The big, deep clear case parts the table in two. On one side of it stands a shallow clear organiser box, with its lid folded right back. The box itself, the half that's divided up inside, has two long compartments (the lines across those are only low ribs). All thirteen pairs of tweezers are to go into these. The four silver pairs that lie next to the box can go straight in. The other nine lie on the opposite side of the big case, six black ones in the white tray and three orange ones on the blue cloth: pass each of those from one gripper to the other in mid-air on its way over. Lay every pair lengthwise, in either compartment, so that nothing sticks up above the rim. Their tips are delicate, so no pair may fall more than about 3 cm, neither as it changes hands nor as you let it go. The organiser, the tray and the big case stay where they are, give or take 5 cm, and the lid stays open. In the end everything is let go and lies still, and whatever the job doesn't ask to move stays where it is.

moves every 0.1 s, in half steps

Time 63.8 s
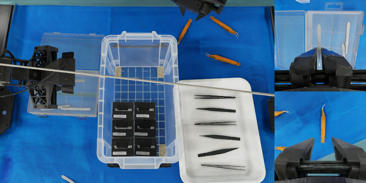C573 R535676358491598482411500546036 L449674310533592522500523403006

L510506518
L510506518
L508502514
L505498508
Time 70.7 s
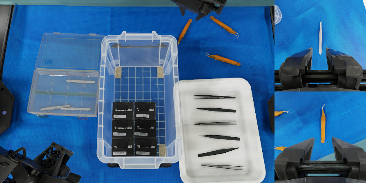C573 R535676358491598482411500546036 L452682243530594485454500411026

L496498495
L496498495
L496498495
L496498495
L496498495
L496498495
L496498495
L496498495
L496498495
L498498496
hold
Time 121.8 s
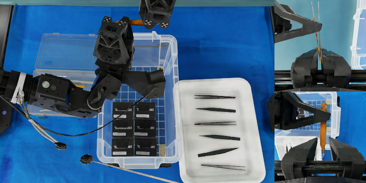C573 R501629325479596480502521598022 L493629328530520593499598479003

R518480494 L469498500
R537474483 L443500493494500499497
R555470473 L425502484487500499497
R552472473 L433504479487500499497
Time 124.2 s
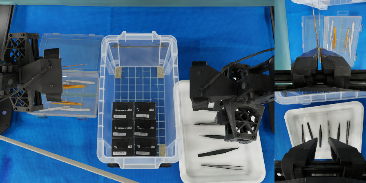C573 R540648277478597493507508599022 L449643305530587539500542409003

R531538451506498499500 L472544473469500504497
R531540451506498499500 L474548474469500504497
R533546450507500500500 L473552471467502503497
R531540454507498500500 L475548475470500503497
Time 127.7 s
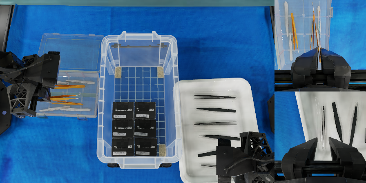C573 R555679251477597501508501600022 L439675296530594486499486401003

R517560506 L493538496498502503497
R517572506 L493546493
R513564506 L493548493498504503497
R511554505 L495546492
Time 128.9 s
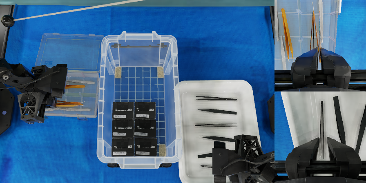C573 R556692252477597500508502600012 L439690295529595486498486401003

R510512506503498495487 L492512490499502502514
R500500500500500500490 L500500500500500500507
R500500500500500500493 L500500500
R502502501501500498493
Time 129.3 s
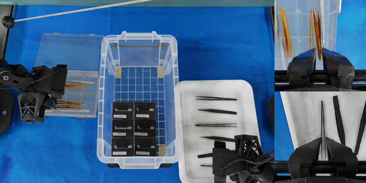C573 R557692252477597500508502600008 L438690295529595486497486401010

R502502501500500500493
hold
hold
L499504494
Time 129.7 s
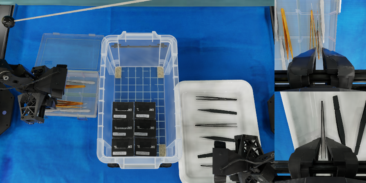C573 R556692252477597500508502600008 L439690295529595486498486401010

L495506490496502502500
R507500504502498497493 L493490493
R513498510505496496493 L493474496
R510460511505496496493 L500432504503500502500
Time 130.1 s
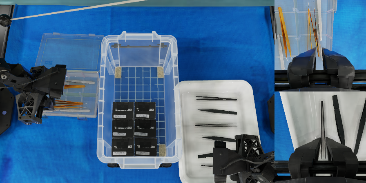C573 R557692252477597501508501600008 L438689294528595484497484401010

R505422510 L506400513507500500500
R490394515498498499493 L512400515524502499531
R476384523494498501493 L519412514539502498531
R464384539492500502493 L528424512546506498519
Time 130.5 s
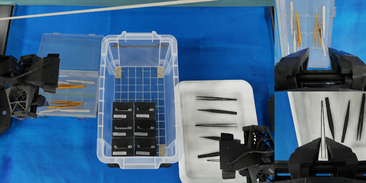C573 R557675256479598500505501600008 L440671297528596499500499400039

R459388547492500502493 L535428515549508497500
R458404552493502503493 L538438519544506497500
R460418548493502503493 L537446516540506499500
R465430544494500501493 L533454516536504499500
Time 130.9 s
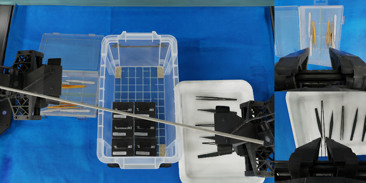C573 R551660265479598497505504600008 L445661300528593522499523403041

R463436548494500501493 L535458515533504500500
R459436550493500503493 L537458516534502498500
R458438552493500503493 L537460516534502498500
R458442556493500503493 L538460514533502497500
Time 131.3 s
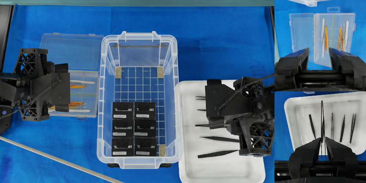C573 R546651274479598494504507600008 L450654303528587540498542409041

R457448558 L542460516534502498500
R457452558494500501493 L540460515532502498500
R454454559494498501493 L543460515533502497500
R453454560494498501493 L543460515534502498500
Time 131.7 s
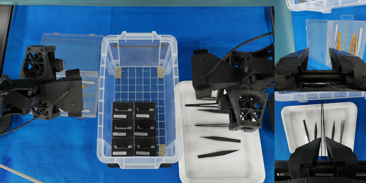C573 R540644283479597491503509600008 L455649306528580554498556417041

R455456561494500501493 L543462515533502497500
R454460563493500503493 L544462516533502497500
R452462566493500503493 L546462517534500495500
R453464565493498503493 L544462516534500495500
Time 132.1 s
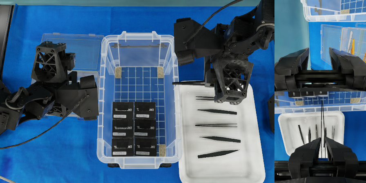C573 R532638295480597488503513599008 L463644310528566570498573432041

R451464564495498504493 L545462514534502495500
R450468565496498502493 L548462513534502495500
R449468563495498504493 L546464512534502495500
R448472564493498503493 L545464514534502495500
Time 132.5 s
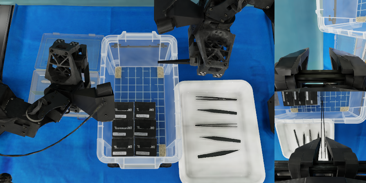C573 R524635306480597485502516599008 L470639313528552581497585447041

R444472567493498503493 L547462515535502493500
R446472563495498504493 L545466514534500495500
R444476559 L547466515534500495500
R442476556497498505493 L546466517533500492500
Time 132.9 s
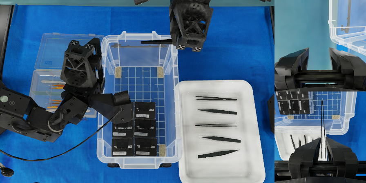C573 R515633317480596482502519598008 L478635315529535589496593464041

R446480549497498505493 L542468519529500492500
R464482534 L530472516521500492500
R471482524 L529476514513500494500
R470480519 L531476515509498494500
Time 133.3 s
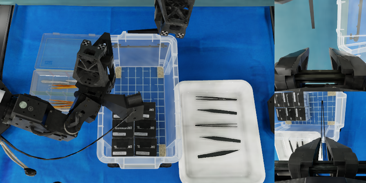C573 R509632322480596481502520598008 L483633317530526592497597474041

R470480514 L531478515509498494500
R474482512 L527478514508500495500
R480480509 L521478511508500495500
R483482508 L518480509506500494500
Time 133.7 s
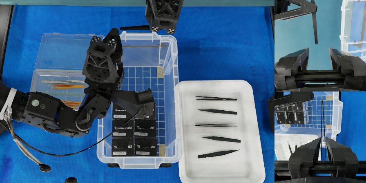C573 R504632324480596481501520598008 L487632319529523593497597477041

R483482504 L516482508503500495500
R485482502 L518482509
R483480501 L518482509
R487480499 L515482507503500495500
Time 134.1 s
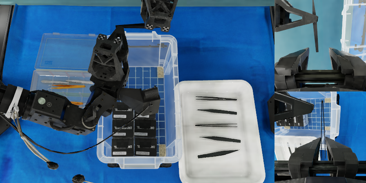C573 R502632326480596481502520598008 L490632320529522593497597477041

R490482496 L507482504503500495500
R495480497 L505482503
R496482495 L503482502503500495500
R496480495 L502482504503500495500
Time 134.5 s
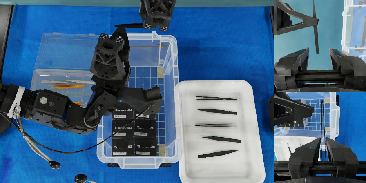C573 R501632326480596481502520598008 L491632321529522593497597478041

R496482495 L501484503
R496482495 L501482503503500495500
R496480495 L502482501503500495500
R496480495 L501484503
R497482493 L501484503
R498482496 L501482503
R497482493 L501484503
R496480495 L501484503
R496480495 L501484503
R498480496 L503484514
R496480495 L507482523
R496480495 L508486533
R496480495 L512488538
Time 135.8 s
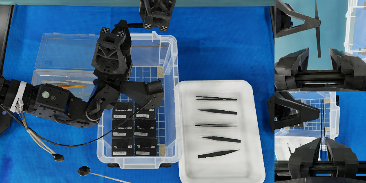C573 R501632326480596481502520598008 L492631325529521593498598478041

R498482496 L511488535502500497489
R498482496 L508488529502500497489
R496484495 L504490517502500497463
R498484496 L503490507501500498469
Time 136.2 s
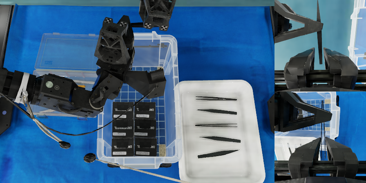C573 R501632326480596481502520598008 L493631329529521593498598478017

R498486496 L503490502501502498483
R498486496 L503486502502500497494
R498486496 L503488499502500497494
R498486496 L503486499502502497494
R498486496501498503514 L503488499
R498486496501498503512 L502488501
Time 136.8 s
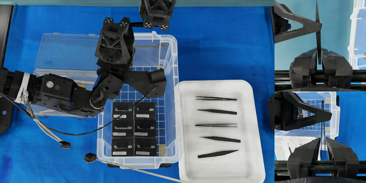C573 R501632326480596481502520598010 L493631329529521593498598478006

R498488496500498504509 L502488501
R497490498 L500488500
R498490496 L499488502
R498490499 L499488502
R510482499499498502508 L485488502
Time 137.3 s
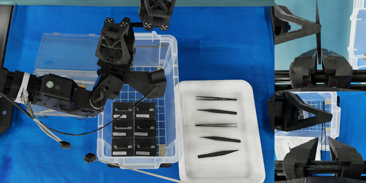C573 R501631325480596481501520598021 L493632329530521593498598478006

R521476497499498502508 L467488503
R542472486501498503505 L441488496495500497494
R562470473 L423490492489500495494
R559470473504498505500 L429492489489500495494
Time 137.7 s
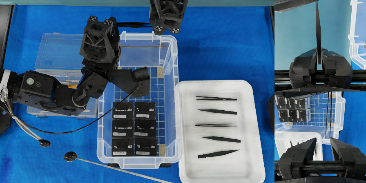C573 R507630322481596480501521598027 L484631329529525592497597475006

R557488462504496505500 L436498486482500496494
R554506451507494504500 L440504479474500496494
R551514445507492504500 L447504476473502498494
R550516439507492504500 L447510476472502499494
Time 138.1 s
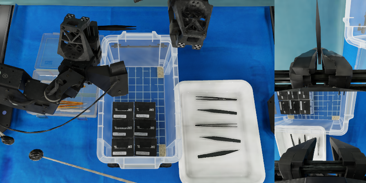C573 R515631316480596482500518598027 L475632327528536589499593463006

R550522439507492504500 L447514476471504498494
R547524444507492504500 L448514477471504498494
R543526442505492503500 L449518476471502501494
R546530441506494501500 L447520476471502501494
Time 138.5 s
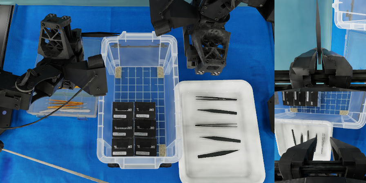C573 R523636306480597484495515599027 L466635324529551581499585447006

R542530444506494501500 L451522477472502499494
R542532444506494501500 L453526478471502501494
R545536443506494501500 L452530479471502501494
R543536446506494501500 L452528482471502501494
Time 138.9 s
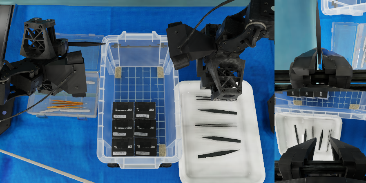C573 R531643295479597488492511599027 L457639320530566569498572431006

R541538445506494501500 L454532483471500501494
R544540445506494501500 L454538483470500503494
R540540447504494500500 L456538484471500501494
R540542447504494500500 L458542484471500501494
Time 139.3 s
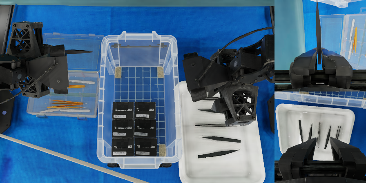C573 R537649286479597490489508599027 L450644317530576557498561420006

R540546447507494500500 L460548485470500503494
R539544449507492500500 L463548484470500503494
R537548448507492500500 L466550486471500501494
R538550451504492500500 L469554485468500502494
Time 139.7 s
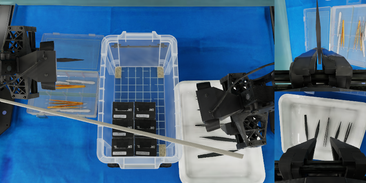C573 R545657275479597493486504599027 L443652314530586541497544410006

R536550454504492500500 L472552488470500503494
R535554456507494500500 L477556488470500503494
R534558457507494500500 L480560487468500502494
R530556460507492500500 L483558489471498501494
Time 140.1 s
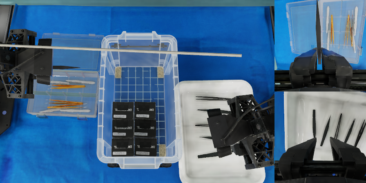C573 R550665268478597494483502599027 L440659313530592527496529404006

R522540476506494499500 L488540493481498500494
R515540488 L493542493487498502494
R510542495 L495544492490500501494
R509542496 L496546495492500502494
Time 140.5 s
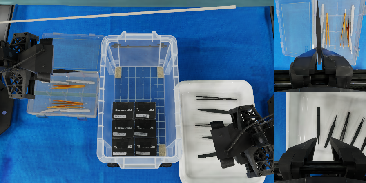C573 R552672263477597495482500598027 L439666312530593519497520402006

R508536495 L493542496493500503494
R507532497 L494536494493500503494
R508528498 L496530495493500503494
R508524498 L495528497
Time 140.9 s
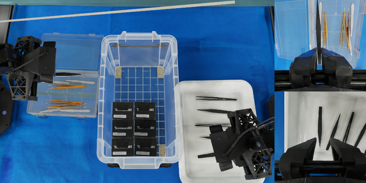C573 R553676262477597495481500598027 L438671312530594516497518402006

R508524498 L495526497
R508524498 L493528496
R507522500 L493526496496500502494
R508518503 L495520497
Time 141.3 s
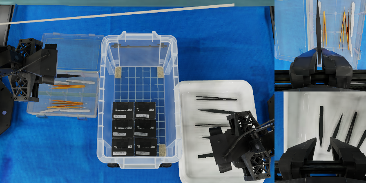C573 R553678262477597495481500598027 L438674312530594515497517401006

R508514503 L497514498
R508510503 L495512497
R506508501 L496510495
R505508503 L495510497
R507510504 L495510497
R505508503 L495510497
R505508503 L495510497
R505508503 L495510497
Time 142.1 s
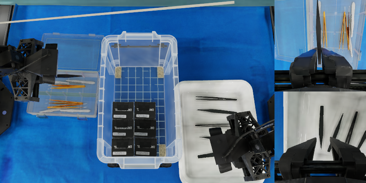C573 R553678262477597495481500598027 L438674312530594515497517401006

R507510504 L495510497
R505508503 L497506498
R505506503 L497504498
R505506503 L498504499
R505506503
R503506502 L497504498
R505506503 L498504499
R503506502 L497504498
R503506502 L499502497
R503506502
R503504502
R503504502
R503504502
R503504502
R503504502
R507516500 L496508500
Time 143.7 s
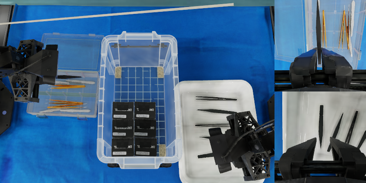C573 R553679262478597496481500598027 L438675312529595514497516401006

R508528498 L496514502
R512548496501502498500 L495526504
R512558496 L496536507
R509554496501502498500 L496538507
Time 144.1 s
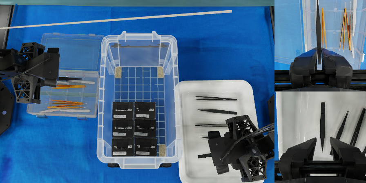C573 R555686261478598496483500598027 L437679312529595514496516401006

R506544499 L497536508
R504530500 L499532506
R505522503 L499532506
R505516503 L499526506
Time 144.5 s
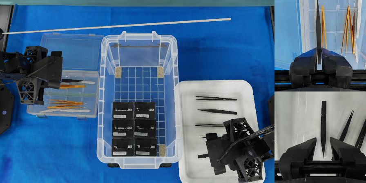C573 R555692261478598496483500599027 L437685313529595514497516401006

R505514503 L499522506
R505510503501500498492 L499516506
R505510503501500498492 L500514504
R506510501501502498489 L498510503
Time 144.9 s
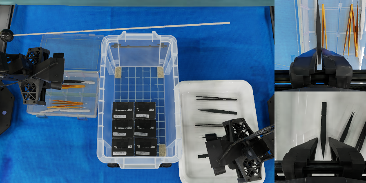C573 R554692261478597496482500598021 L437689314529595514497516401006

R508510503501502498493 L498506503
R510508504502500497483 L498504503500498500514
R510508504500500496485 L499502502500500500507
R513506506500500496492
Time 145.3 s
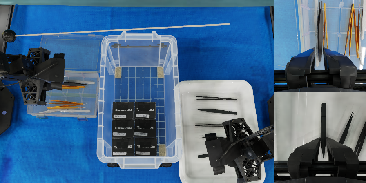C573 R554692261477597496483500599009 L437690314529595514497516401014

R512506503500500496492
R510504504502500497492
R510504504
R511504505
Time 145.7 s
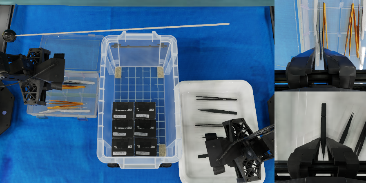C573 R554692261477597496483500599009 L437690314529595514496516401013

R510488504 L497484501
R510472504 L499468497
R505430503 L503428495503500499500
R497394501 L511396493507500497500
